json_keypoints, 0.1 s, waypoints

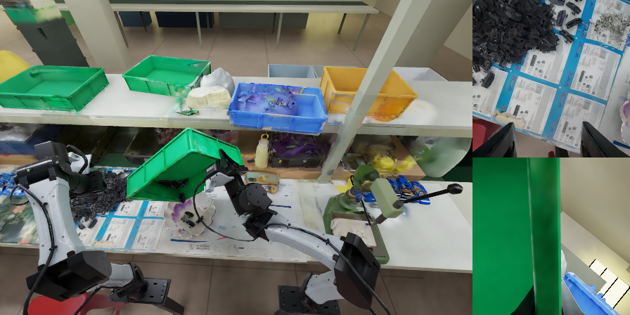R 307 15 427, 80 46 38, 10 -73 67, 10. L 245 449 301, 43 15 -89, 33 -94 0, 47. Camera -121 -59 880, 68 4 -74, 5 -100 0
{"right": {"points": [210.7, -39.9, 381.6, 305.5, 26.3, 417.1, 308.5, 4.1, 437.5]}, "left": {"points": [192.7, 431.0, 407.6, 255.9, 417.6, 301.0, 233.6, 480.9, 301.0]}}

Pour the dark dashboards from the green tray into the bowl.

{"right": {"points": [195.2, -56.2, 346.9, 276.7, 17.4, 396.3, 278.3, 3.4, 410.5]}, "left": {"points": [192.0, 431.2, 407.5, 255.7, 417.3, 301.2, 232.9, 481.2, 300.8]}}
